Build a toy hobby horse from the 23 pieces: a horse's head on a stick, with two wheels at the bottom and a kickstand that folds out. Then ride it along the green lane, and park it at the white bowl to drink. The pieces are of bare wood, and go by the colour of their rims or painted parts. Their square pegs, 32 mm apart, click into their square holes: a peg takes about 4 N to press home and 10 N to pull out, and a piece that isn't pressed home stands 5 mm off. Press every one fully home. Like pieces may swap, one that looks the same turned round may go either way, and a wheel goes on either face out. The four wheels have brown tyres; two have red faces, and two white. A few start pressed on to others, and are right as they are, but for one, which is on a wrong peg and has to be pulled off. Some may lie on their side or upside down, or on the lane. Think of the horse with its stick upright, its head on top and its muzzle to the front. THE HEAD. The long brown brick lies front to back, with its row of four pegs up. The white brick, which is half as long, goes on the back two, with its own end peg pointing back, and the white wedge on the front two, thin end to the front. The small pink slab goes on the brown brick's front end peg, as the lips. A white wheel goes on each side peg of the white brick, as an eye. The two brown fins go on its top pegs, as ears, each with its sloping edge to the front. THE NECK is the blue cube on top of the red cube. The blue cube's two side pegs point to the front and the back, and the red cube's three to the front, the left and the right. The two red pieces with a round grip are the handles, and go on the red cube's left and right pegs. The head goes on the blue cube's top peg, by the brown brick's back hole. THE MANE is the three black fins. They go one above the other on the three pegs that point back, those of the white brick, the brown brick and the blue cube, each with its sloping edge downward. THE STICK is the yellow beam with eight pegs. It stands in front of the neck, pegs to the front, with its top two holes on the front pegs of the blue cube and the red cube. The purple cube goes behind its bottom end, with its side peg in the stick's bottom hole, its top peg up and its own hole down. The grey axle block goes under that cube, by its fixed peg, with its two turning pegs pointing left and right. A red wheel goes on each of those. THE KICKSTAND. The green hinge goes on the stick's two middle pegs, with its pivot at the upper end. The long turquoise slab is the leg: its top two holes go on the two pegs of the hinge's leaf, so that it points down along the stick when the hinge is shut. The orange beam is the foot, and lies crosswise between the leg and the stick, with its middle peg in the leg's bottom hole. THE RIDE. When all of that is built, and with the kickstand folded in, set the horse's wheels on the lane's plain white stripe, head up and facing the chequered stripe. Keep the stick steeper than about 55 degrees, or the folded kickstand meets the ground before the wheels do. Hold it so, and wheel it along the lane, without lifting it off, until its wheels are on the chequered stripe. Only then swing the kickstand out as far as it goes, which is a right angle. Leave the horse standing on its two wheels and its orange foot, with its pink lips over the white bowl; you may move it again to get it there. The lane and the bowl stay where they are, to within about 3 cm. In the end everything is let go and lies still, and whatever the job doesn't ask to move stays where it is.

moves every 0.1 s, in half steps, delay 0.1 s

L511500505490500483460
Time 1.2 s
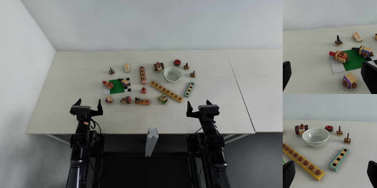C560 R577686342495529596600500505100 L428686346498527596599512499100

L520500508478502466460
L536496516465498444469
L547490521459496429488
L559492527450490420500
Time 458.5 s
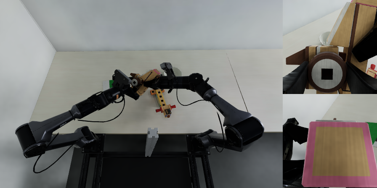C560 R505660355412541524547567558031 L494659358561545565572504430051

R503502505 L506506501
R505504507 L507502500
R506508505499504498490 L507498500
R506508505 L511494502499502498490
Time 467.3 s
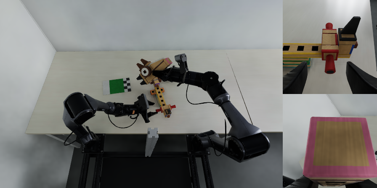C560 R515643360414529541550559563031 L520707341583551522525501403055

R507494517500508503490 L500508493
R507492517500508503490 L500506493
R507490517501508504490 L500506490
R507490517501508504490 L500506490
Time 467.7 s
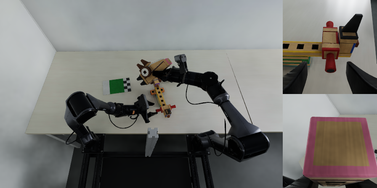C560 R516643361414529542551559562031 L520707341583551523526501403055

R508490514502508503490 L500506493
R505492511501506502490 L499504496
R505494507 L500502497
R502496503 L500500497
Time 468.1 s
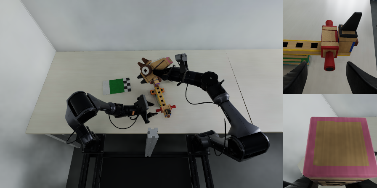C560 R516643362415529544552560561031 L520708340583551523526500403055

R500496500
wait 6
L517504500502502499500
L533510498505502497500
L548516505
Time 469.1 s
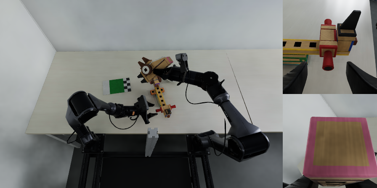C560 R516643363415528545552560561031 L521709339583551522525501403055

L554514513
L549512517
L543510516
L534506513
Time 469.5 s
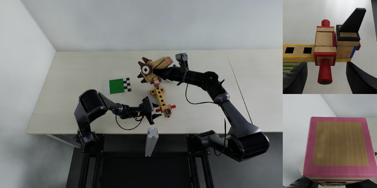C560 R516643363415528545552560561031 L529713341584550522525502403055

L527504510
L517498507
L512496506
L509492506
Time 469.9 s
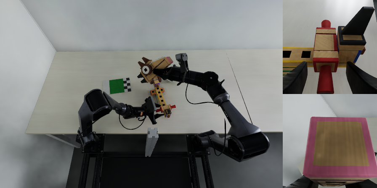C560 R516643363415528545552560561031 L531715341583550522525502403055

L509492506
L508492504
L508492504
L507494503
L504496502
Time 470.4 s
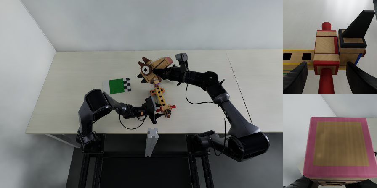C560 R516643363415528545552560561031 L532714342584549523525502403055

hold
hold
hold
L500500500500500500460
L500500500500500500460
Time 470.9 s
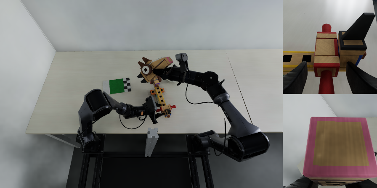C560 R516643363415528545552560561031 L532714342584549523525502403040

L500500500500500500461
L500500500500500500471
L500502500500500500471
L500502500500500500471
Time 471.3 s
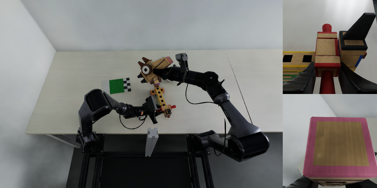C560 R516643363415528545552560561031 L532714342584549523525502403030

L502490499
L500478497
R504496502501502502490 L498458501501502502490
R506492505503504500490 L498438504
R525476521505516507490 L496434512516508501490
R542462539505528511490 L497436520530512504490
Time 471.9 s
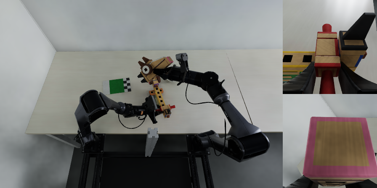C560 R517642363416528546553560560031 L531711341582553522525500403030

R572444557507544517490 L495446531545520508490
R591432566509554520490 L491458539555526512490
R607424564512560524490 L487466541562530515490
R615420558513562525490 L486468539566534517490
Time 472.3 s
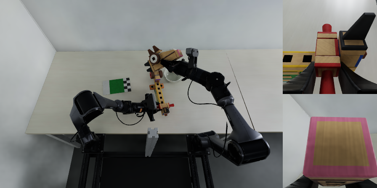C560 R530632373430517569562562548031 L527709346579557524512523403030

R622422544513560525490 L488464538569538517490
R625424534515558524490 L488460538572540518490
R622430519515554521490 L490456534575542516490
R617436510516552518490 L489454530575544516490
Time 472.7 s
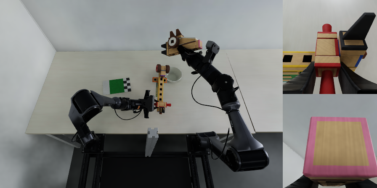C560 R547621380452505587567567533031 L524709350576560526490549413030

R606448501515546511490 L493448525575546513490
R598458497515542507490 L494446519574548511490
R579474493512534499490 L497440510573550507490
R566486493509528491490 L501434502573550502490
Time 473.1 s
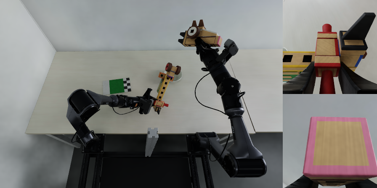C560 R565611380478493597569570521031 L521707353576559527461575447030

R544504493504520482490 L505428489574552497490
R528518498501514474490 L505426479571554493490
R508536501496506471490 L504428468569554493490
R496548508492500469490 L502430462567554491490
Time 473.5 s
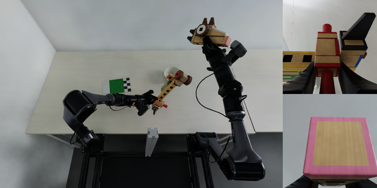C560 R570611379485492598577562517031 L521700351583551523449586491030

R485562513489494471490 L499440457567552494490
R474572519485490472490 L498448455565552495490
R458594527478484479490 L493464459562548500490
R444614535471480486490 L489478464557544504490
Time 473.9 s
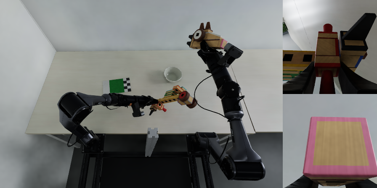C560 R568619381482499598583554516031 L520695345587547514452580537030

R431630537464476494490 L485494476546534509490
R424636534461474501490 L485506489535524512490
R420638525457474506490 L488506494525516511490
R416638516457472508490 L489502498520512511490
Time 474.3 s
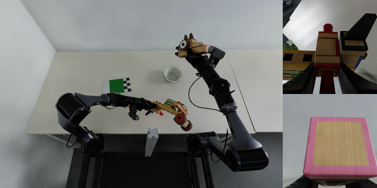C560 R558636386471515595582555516031 L518698342586551509455566560030

R415638504454472511490 L491494494515510507490
R415638494454470511490 L493486493513508501490
R414636480452468512490 L499474491511508495490
R415636470453468509490 L501468487509508491490
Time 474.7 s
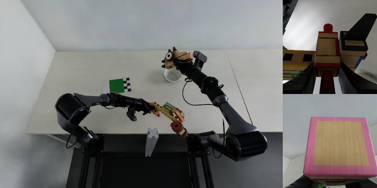C560 R545656387457534584575565512031 L516700341583556508455557569030

R417634456449468511490 L501464480506508491490
R419632445446466511490 L501462474505510489490
R421628431445466512490 L504456470504510485490
R424624421443466513490 L505452465503512483490
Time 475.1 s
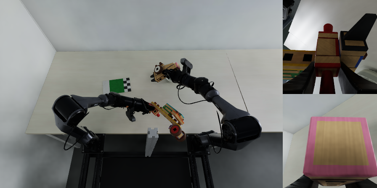C560 R532676381442550564568573505031 L515697339584554507459554574030

R430618408440466516490 L505448462503512480490
R433612398438466517490 L505444462502512479490
R442596387438468517490 L505442459502512479490
R448582382438470517490 L505442462499510478490
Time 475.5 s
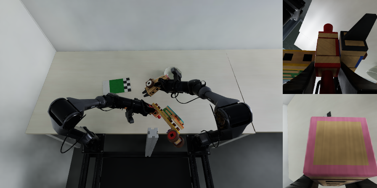C560 R520695367428561532561578490031 L516692334588548502469553579030

R470544399455478512490 L504452470497508482490
R487514416471484508490 L503462480497504485490
R499500437485490503490 L504472488496500491490
R502494452492494503490 L503476493496500491490
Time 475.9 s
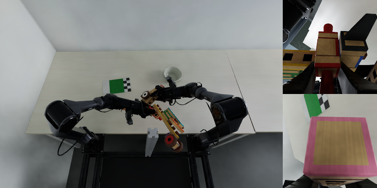C560 R517699356423562516559579481031 L516688330590544499475553581030

R501498463492494503490 L504478495494498492490
R501502470492494503490 L502478496494498492490
R499504474494494502490 L502480496494498492490
R500506476494494502490 L502482496495498493490
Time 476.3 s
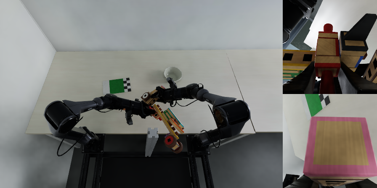C560 R517698354423561516559579481031 L516687330591542499476553581030

R500506476494494502490 L502486499497498495490
R500506476494494502490 L500492500
R499506481496496501490
R499502488
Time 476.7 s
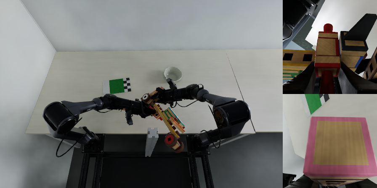C560 R517699352422561513559579480031 L516685330591540499477555580030

R499500496
R500500497
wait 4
R500496500502498503490
R500492497505498507490
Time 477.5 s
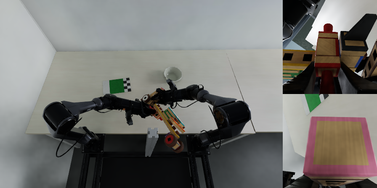C560 R517699351422561513558579480031 L516685330591540499477555580030

R504490492506498505490
R506490491
R504490492 L500502500
R504490492 L500504503
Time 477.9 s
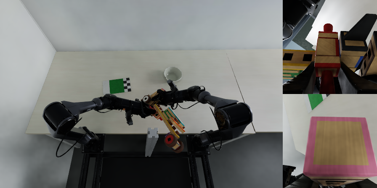C560 R518698349421560513557580483031 L516685330591540499477555580030

R504492495 L498504504500498503490
R502494496 L499506506
R500496497 L497508507
R502498496498500501490 L499508508
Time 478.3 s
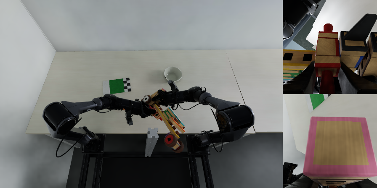C560 R518697348421559514557580483031 L516685329592540498477556580030

R503500498 L499510508
R505502497 L497510510
R509504499 L497512510
R512504499499498498490 L497512510501496504490
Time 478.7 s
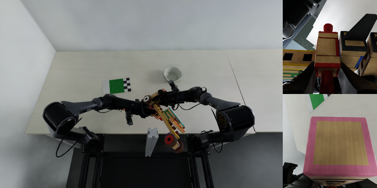C560 R519697348421559514556581482031 L516685329592540498477556580030

R513504498 L497512510502496506490
R513506498 L496514508502498506490
R512506499 L496512508501496504490
R510506500 L496512508501496504490
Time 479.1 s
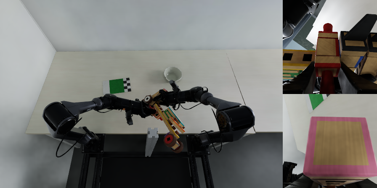C560 R520696348420558514556581481031 L517685329592539499477556580030

R508508501 L496516508502496506490
R507508500 L495516506502498506490
R507508500 L493516507502498506490
R507508500 L493514507502496506490
R507508500 L495514506502498506490
R507508500 L495514506502498506490
R507502495501502494490 L496512508501496504490
R507498490499506491490 L496512508
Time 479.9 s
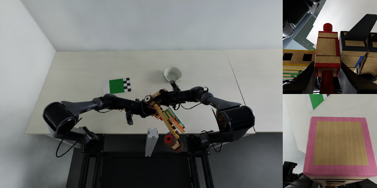C560 R520696348420558514556581481031 L517684329592539499477556580030

R506496488497510490490 L494512509501496504490
R504498488496514488490 L494514512499494506490
R501498484496514488490 L492518516500492507490
R500496483496514488490 L491518519500492507490
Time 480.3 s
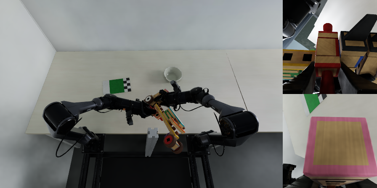C560 R521695347425564519560577476031 L517684329592539498478556580030

R497494475495510489490 L488526528501488512490
R495492465493508493490 L484532536500486514490
R491494463495506496490 L480534541500484514490
R488494462496502501490 L479538547502482516490
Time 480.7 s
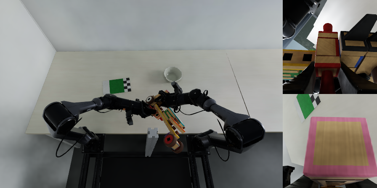C560 R522695345431568525562573470031 L517685329592539498478556580030

R486496466499494508490 L479538547503480515490
R482496468497486517490 L479538549502478516490
R481496469491480509490 L480538551502478516490
R481496469484474499490 L478536552499478516490
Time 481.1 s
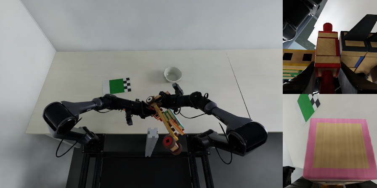C560 R522695345430566526559575470031 L516685329592540497479555581030

R481494469484480492490 L480536551499478516490
R484494467486486488490 L480536551500478514490
R491496480495494496490 L487524534503486510490
R494496492503502508490 L496510518502494506490
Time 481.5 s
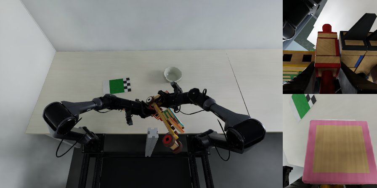C560 R522695345434572521565569469031 L516685329592540498478556580030

R496498505506502508490 L500502507501496502490
R498502518506504505490 L503496498500500500490
R497502517504504502490 L503496500
R498502514 L502498503
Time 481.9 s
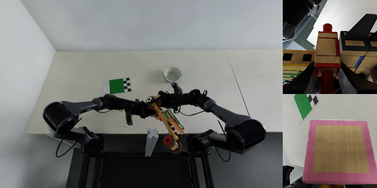C560 R522695345432569523563572471031 L516685329592540498477555580030

R499500513 L503496500
R499500513 L503496500
R499500513 L503496500
R500500510 L503496500
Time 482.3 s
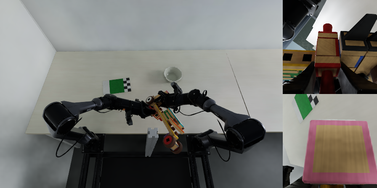C560 R522695345431569523563572471031 L516685329591540498477555580030

R500498507 L503494500
R499498506 L503494500
R499498506 L503494500
R501498504 L503496500
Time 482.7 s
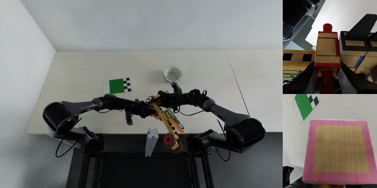C560 R521695346432569524562572471031 L516686330591541499476555580030

L502496499
L502496499
L502496499
L502496499
L502496499
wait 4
R498500501500500500520
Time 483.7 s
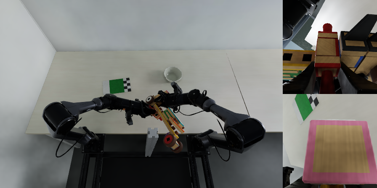C560 R521695346432569524562572470031 L516685330591541499476555580030

R498500501500500500520
R500500500500500500516
R501506494 L500496497505504497490
R501508492 L502496496505504497490
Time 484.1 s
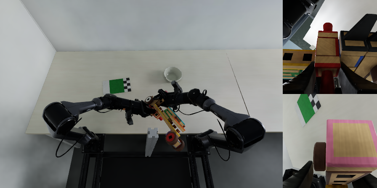C560 R521694348432568526561573469050 L516686330591542500474557578030

R501508492 L502496496505504497490
R503506493 L502498496
R512496489 L500500497500502500490
R523486484
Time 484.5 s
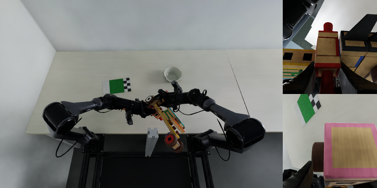C560 R521694348432568526561573470050 L516685330591541499476555580030

R547462494502504499500 L493502510492492503490
R570444505507512500500 L488498521490486503490
R587436546519532496500 L474488546477468502490
R595432585533546494500 L461476567467452499490
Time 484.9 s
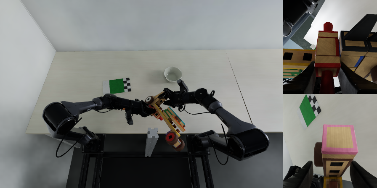C560 R531687349434567533560574469050 L515685332591541502472560575030

R598434600539552492500 L452468578457440494490
R601432600543554492500 L446468580451438490490
R590434581540546491500 L446468573450440484490
R581436565535538490500 L448466569446440479490
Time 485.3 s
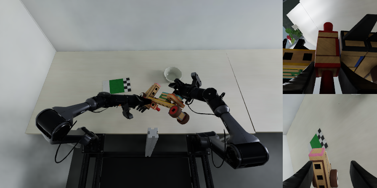C560 R546678364450560563554578469050 L508679344589539522455577545030

R566442549530528491500 L451466562445444475490
R554448538527522490500 L451464559445446471490
R535460525524512488500 L455464554444450466490
R520466515521506488500 L457464550445452463490
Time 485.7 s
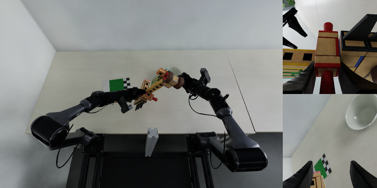C560 R554672371462553576555579473050 L501674353586535536461592504030

R505474507517498486500 L459466546445456461490
R494482499514492485500 L461466542445458458490
R483490493510486483500 L463466541446462452490
R476496487507482483500 L465464537448464451490
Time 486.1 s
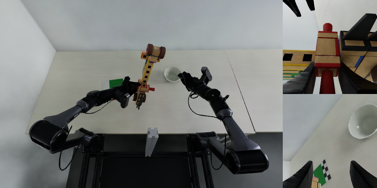C560 R554670371463550578559578478050 L496670359584530546482594471030

R475498486507480483500 L464462535449466448490
R477498485508480484500 L464464535449468448490
R478496486510482486500 L461464538450468447490
R478498486508484487500 L459464539451468449490
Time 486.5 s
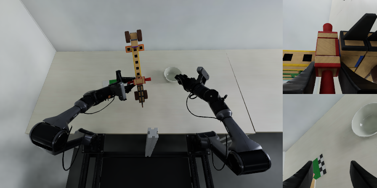C560 R550670369459551576569572489050 L489666366580522556521577440030

R482498486507486490500 L453468538453470448490
R486496488507488490500 L453470538453470448490
R490492490509490489500 L449472539453468448490
R494490492509492491500 L447478540453468448490
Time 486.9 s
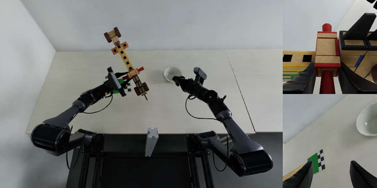C560 R547670367456550574572569496050 L482663373574518565554544428030

R499484496511496492500 L443480541455468446490
R503480498511498492500 L438482544456468448490
R508478501513502494500 L435484544457466447490
R511478502512504496500 L437484542457466447490
